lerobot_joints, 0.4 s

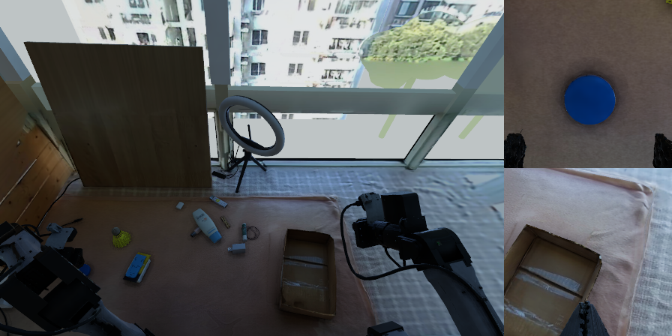R joints 11 60 72 -63 -1 -1, 262 -254 278, 60 15 -78, 22 -98 -2, 2. L joints 56 109 84 -55 11 54, 242 621 97, 25 3 -97, 3 -100 -3, 79. Camera -89 73 902, 68 -4 -73, -3 -100 3
{"right_j1.pos": 11.2, "right_j2.pos": 60.4, "right_j3.pos": 72.2, "right_j4.pos": -63.3, "right_j5.pos": -1.4, "right_j6.pos": -1.0, "right_grip.pos": 2, "left_j1.pos": 56.3, "left_j2.pos": 108.6, "left_j3.pos": 83.9, "left_j4.pos": -55.4, "left_j5.pos": 10.8, "left_j6.pos": 53.8, "left_grip.pos": 84}

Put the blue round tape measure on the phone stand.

{"right_j1.pos": 11.2, "right_j2.pos": 60.4, "right_j3.pos": 72.2, "right_j4.pos": -63.3, "right_j5.pos": -1.4, "right_j6.pos": -1.0, "right_grip.pos": 2, "left_j1.pos": 57.5, "left_j2.pos": 110.3, "left_j3.pos": 84.8, "left_j4.pos": -56.7, "left_j5.pos": 12.3, "left_j6.pos": 55.9, "left_grip.pos": 84}
